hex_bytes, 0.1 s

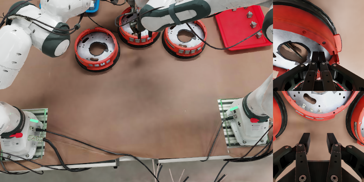R 35 938 623, 0 100 1, 98 0 19, 38. L 27 1038 821, 39 92 -8, 26 -3 96, 0. Camera 1085, 0 94 34, 100 0 0

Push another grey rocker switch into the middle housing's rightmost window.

8008037F98008008008B4800800800800800800FFA
